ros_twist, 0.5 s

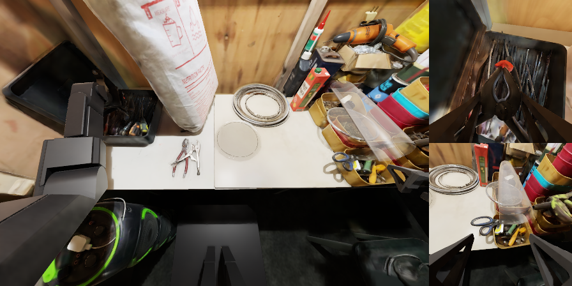R 333 -546 226, 81 -18 -56, -8 -98 19, 99. L 683 481 149, 57 20 -80, 24 -97 -7, 65. Base. Camera 218 28 576, 50 -1 -87, -1 -100 0

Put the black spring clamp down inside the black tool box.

right_twist: {linear: {x: 0.000, y: 0.000, z: 0.000}, angular: {x: 0.00, y: 0.00, z: 0.00}}
right_gripper: {position: 0.099}
left_twist: {linear: {x: 0.025, y: 0.027, z: -0.101}, angular: {x: -0.03, y: 0.07, z: 0.05}}
left_gripper: {position: 0.054}
cmd_vel: {linear: {x: 0.000, y: 0.000}, angular: {z: 0.000}}
